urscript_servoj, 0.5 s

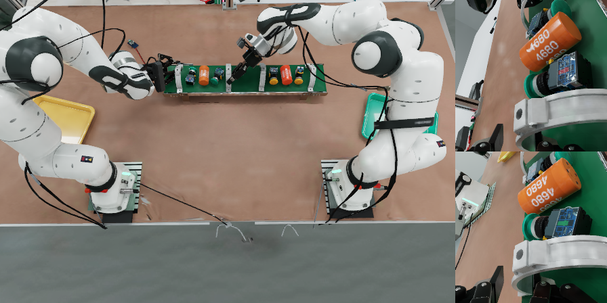R joints 13 45 24 -96 52 120 -75, 432 4 113, -49 72 -49, 71 1 -70, 36. L joints -5 15 -15 -142 -137 138 -134, 510 245 121, 54 -71 -46, -63 2 -78, 36. Camera -178 14 1068, 27 0 -96, -1 -100 -1
servoj([0.2258, 0.7817, 0.4139, -1.6790, 0.9075, 2.0987, -1.3101]) # right
rq_move(152) # right
servoj([-0.0817, 0.2589, -0.2546, -2.4780, -2.3981, 2.4022, -2.3345]) # left
rq_move(153) # left

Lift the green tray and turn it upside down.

servoj([0.1847, 0.7008, 0.3418, -1.6407, 0.7932, 1.8893, -1.1030]) # right
rq_move(180) # right
servoj([-0.0349, 0.1364, -0.2221, -2.6148, -2.2973, 2.2977, -2.3643]) # left
rq_move(152) # left
